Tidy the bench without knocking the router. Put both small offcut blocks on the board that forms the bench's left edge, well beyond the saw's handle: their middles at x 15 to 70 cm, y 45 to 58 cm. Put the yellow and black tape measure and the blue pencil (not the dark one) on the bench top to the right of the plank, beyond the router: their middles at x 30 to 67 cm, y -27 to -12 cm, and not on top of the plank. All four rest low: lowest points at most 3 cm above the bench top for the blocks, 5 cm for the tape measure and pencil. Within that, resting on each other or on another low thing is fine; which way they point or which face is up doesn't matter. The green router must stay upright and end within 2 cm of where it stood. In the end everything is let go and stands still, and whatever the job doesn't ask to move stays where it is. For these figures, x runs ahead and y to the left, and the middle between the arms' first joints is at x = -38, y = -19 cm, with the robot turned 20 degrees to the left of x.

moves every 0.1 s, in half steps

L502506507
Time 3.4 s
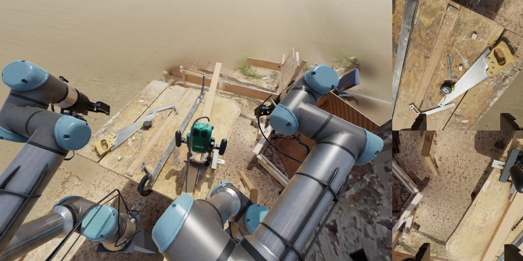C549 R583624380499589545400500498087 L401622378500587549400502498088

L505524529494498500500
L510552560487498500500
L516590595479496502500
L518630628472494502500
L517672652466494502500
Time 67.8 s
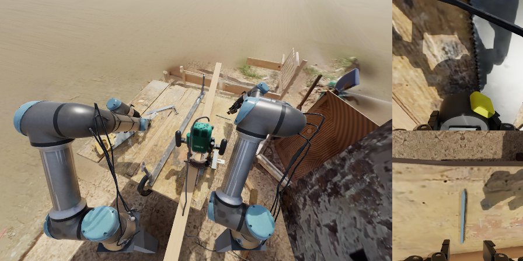C549 R568708477452585522459500409043 L416719454535587535428500570061

R501498503 L501484504
L501486504
L501486504
L501486504
L501484504
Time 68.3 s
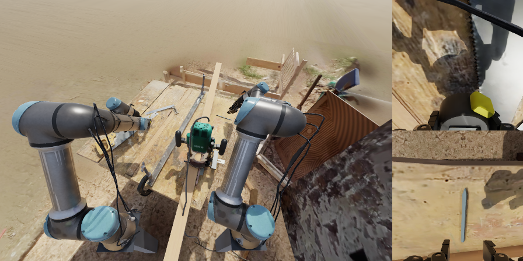C549 R569707477452585522459500409043 L416718454535587535428500570061

L501484503
L501486503
L501490503
L501492503
L501494503
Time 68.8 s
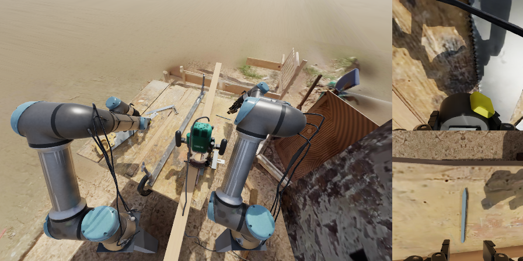C549 R569707477452585522459500409043 L416717454535587536428500570061

L501494503
L501496503
L501496503
hold
hold
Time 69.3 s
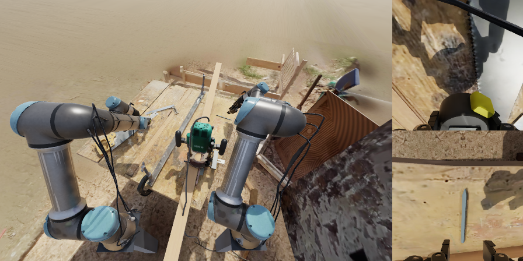C549 R569708477452585522459500409043 L416716455535587536428500570061

hold
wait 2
R492496498497500501540 L504492501499496497490
R486490498494500505540 L510484501497492495490
R480486498492500506540 L522478505497486491490
R473480500491500508540 L532476506496480486490
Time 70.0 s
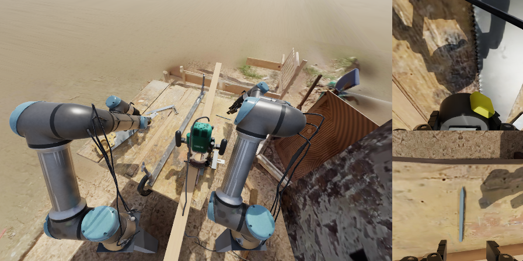C549 R568707476451584520459498409058 L417715455535586536426502567061

R471480499491500510536 L537476508495476484490
R471480499491500510522 L541476509495474482490
R471480499491500510507 L541478509495474482490
R469480499491500510500 L544480508493474481490
R469480499491500510500 L544480508493474481490
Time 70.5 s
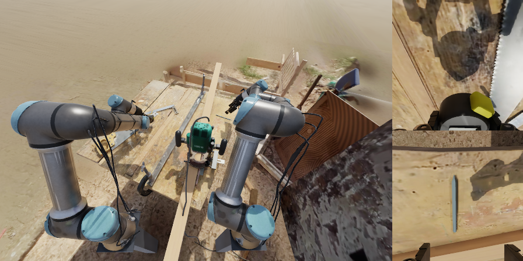C549 R564704476447583516459491409087 L423711456538584539419510557061

R469480499491500510500 L544482508493474481490
R469480499491500510500 L546482508493474481490
R469478499491500510500 L546482508494474479490
R469478499489500509500 L546482508492474479490
R471480499489500509500 L546482508492476479490
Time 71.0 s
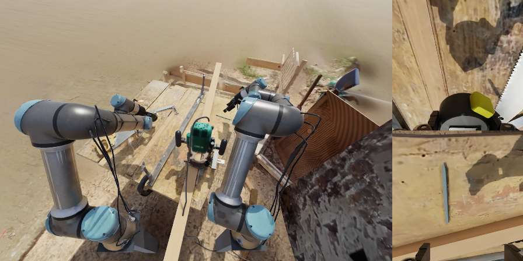C549 R559701476443581512459485410087 L430708458541581542413521545061

R471480499489500509500 L546484508492476479490
R470480501491500510500 L546484508492476479490
R468480500491500510500 L546484508492476479490
R468480500491500510500 L546486508492476479490
R469480499491500510500 L546486508490478478490
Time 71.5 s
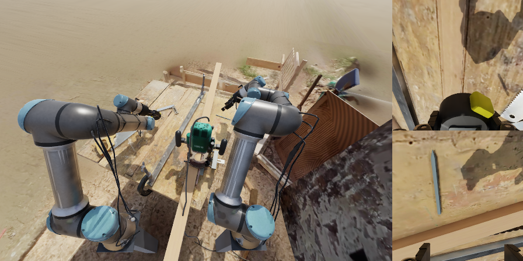C549 R555698476439579508460478411087 L437705459544578544411532533061

R469480499491500510500 L546486508491478476490
R469480499491500510500 L546486508491478476490
R469480499491502510500 L545486510491478476490
R469480499491502510500 L546486508491478476490
R469480499491502510500 L546486508489480475490
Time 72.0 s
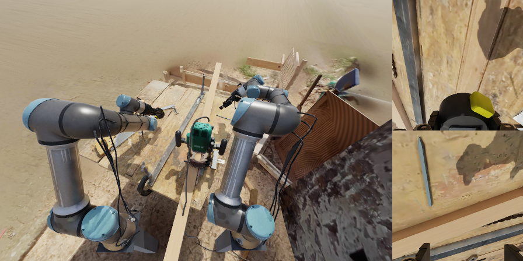C549 R551696475435576505461472412087 L444702461549575546413544521061

R469480499491500510500 L548486509489480475490
R469482499491500510500 L546486508489480475490
R469482499489500509500 L545486510489480475490
R468482500489500509500 L545486510489482475490
R468480500489500509500 L547486511489482475490
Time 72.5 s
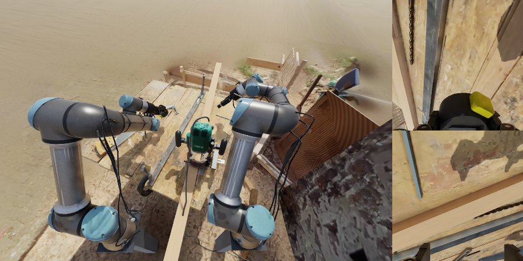C549 R546693475431573501462465414087 L450700462553571547418556509061

R468480500491500510500 L546486508489482475490
R469480499491500510500 L548486509487482475490
R469482499491500510500 L546486508488484473490
R469482499491500510500 L548486509488484473490
R469482499491500510500 L545486510488484473490
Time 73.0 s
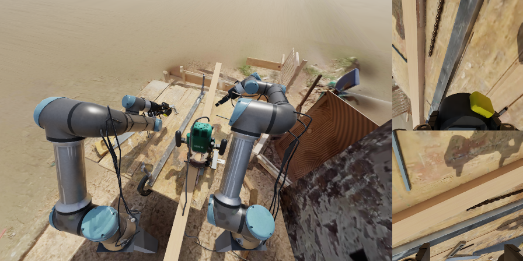C549 R542690475428569497464459416087 L457697463558566548425567498061

R467482498491500510500 L545486510488484473490
R467482498491500510500 L546486508486486472490
R466482500491500510500 L546486508486486472490
R468482500491502510500 L546486508486488472490
R468482500489502509500 L546486508486488472490
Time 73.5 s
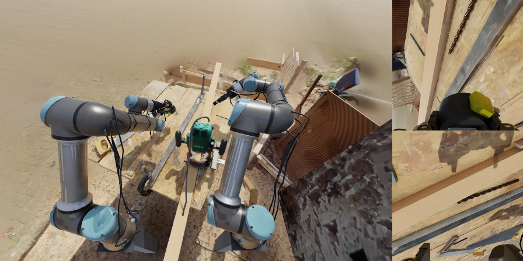C549 R537688474425565494466453419087 L464694465563561548436576488061

R467482498489502509500 L548486509486490472490
R467482498489500509500 L548486509484490472490
R467484498491500510500 L546486508483490474490
R467484498491500510500 L546486508483492474490
R467484498491500510500 L546486508484492472490
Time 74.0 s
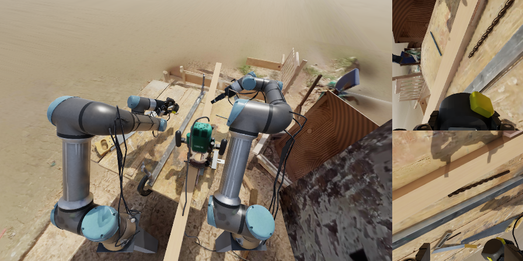C549 R533685474422561491468447422087 L471692466569555547448583478061

R467482498491500510500 L546484508484494472490
R469482499491500510500 L546486508484494472490
R468482500491500510500 L546486508482496471490
R466484500491500510500 L546486508482496471490
R466484500491500510500 L548486509482498471490
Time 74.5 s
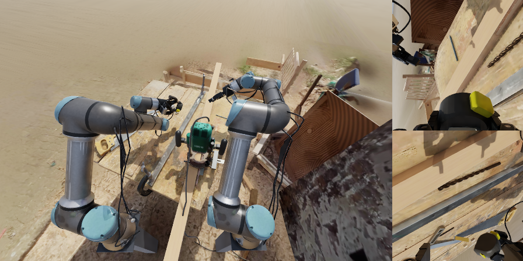C549 R528683474419557488470442424087 L478689468575548545462587470061

R467484498491500510500 L546486508481498473490
R467484498491500510500 L546486508481500473490
R467484498491500510500 L546486508481500473490
R466484500491500510500 L546486508481502473490
R466486500491500510500 L546486508481502473490
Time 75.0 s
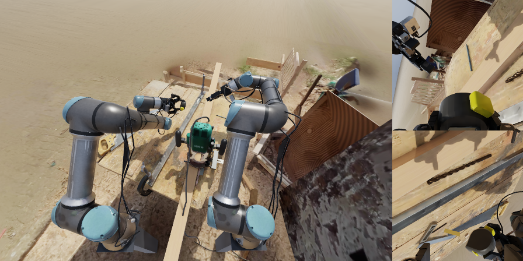C549 R524681473416552486473437428087 L485686469581541541475589461061

R466486500491500510500 L546486508481504473490
R467486498491500510500 L544486508481506473490
R469486499491502510500 L542488507483508476490
R471486499491502510500 L540488506484508478490
R475488500491500508500 L536490505485508481490
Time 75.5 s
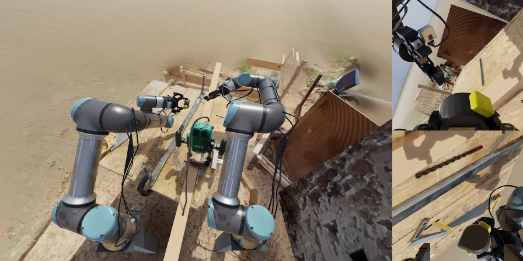C549 R519679473413547484476432431087 L492684470588533535485587454061

R477488499494500506500 L532492504486508483490
R479490500494500506500 L530492503488508484490
R479490500494500506500 L526494504490508486490
R481492500494500505500 L524496503490508486490
R484492499496500505500 L522496503491508489490
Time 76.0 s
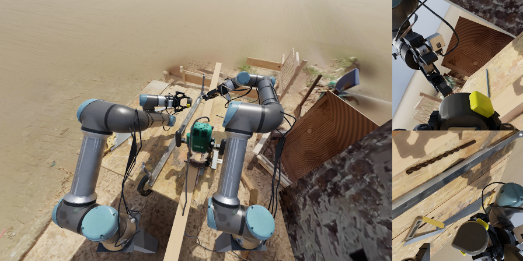C549 R516677473412544482478429434087 L496682471591528529490585449061

R484494499 L520498502491508489490
R485494500497500503500 L518498502492506491490
R487494500 L516498501494506492490
R487494500497500503500 L514500502494506494490
R489494501 L512500502494504494490
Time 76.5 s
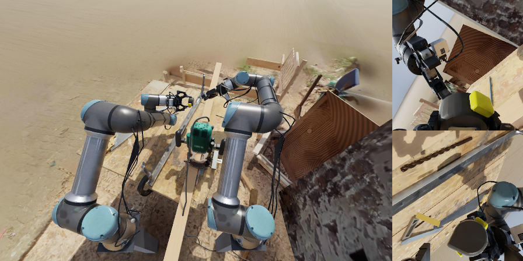C549 R514677473411542482479427435087 L499681471594525525493584446061

R490496499 L510500501495504494490
R492496499497500503500 L508502501497502497490
R492496499 L508502501
R492496499 L508502501499502497490
R492496499 L508502501
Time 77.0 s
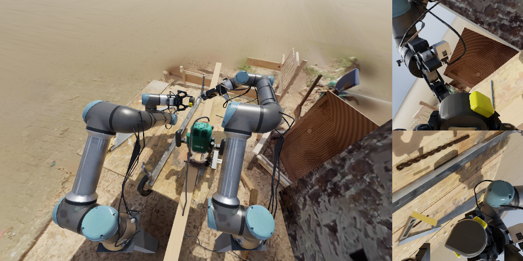C549 R513676473411541481480426436087 L500680471594523524493583445061

R492498499 L508502501
R494498500 L508502501
R493498502499500502500 L508502502
R493496502 L508502502498502499490
R494496500497500503500 L508502502
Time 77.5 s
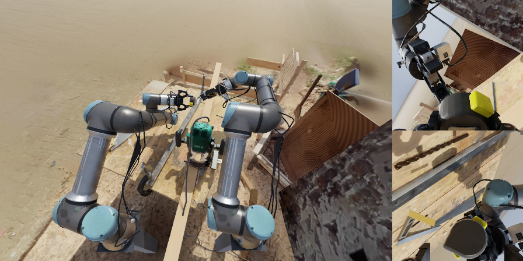C549 R513676473410540481480426436087 L501679472595523523494583445061

R492496499 L508502501
R492496499 L508504501
R492496499 L506504500499502497490
R494498500 L504504501
R496498501 L502504501
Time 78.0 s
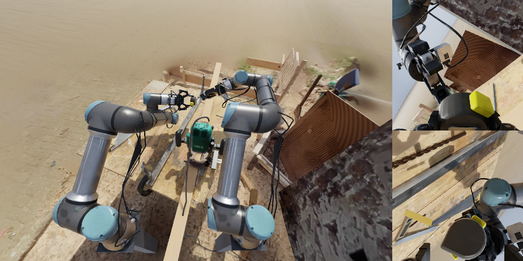C549 R512675473410539481481425437087 L502679472595522523494583444061

L500504500
L500504500
L500504500
L500504500
hold
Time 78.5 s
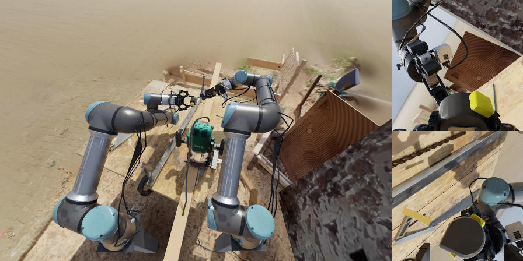C549 R511675473410539480481425437087 L503680472595522522494583444061

hold
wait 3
R490506497
R480512496
R470516495
R463518492
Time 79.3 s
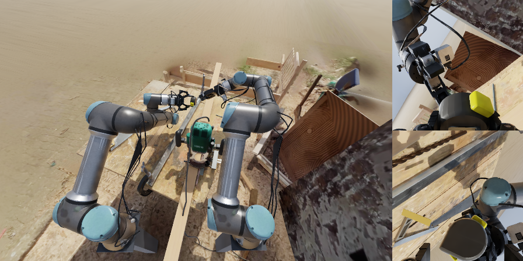C549 R510677473410539480481425437087 L503680472595522522494583444061

R459518491
R457518490
R455518490
R463516492
R464514493
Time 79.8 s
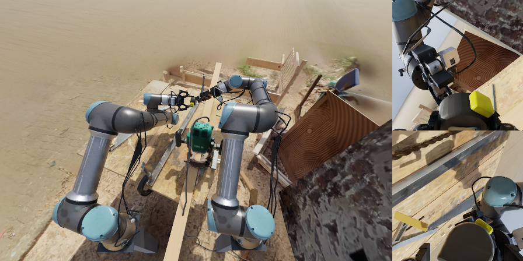C549 R503680471410539480481425437087 L503680472595522522494583444061

R469512492
R475508494
R478506495
R485504495
R490502497
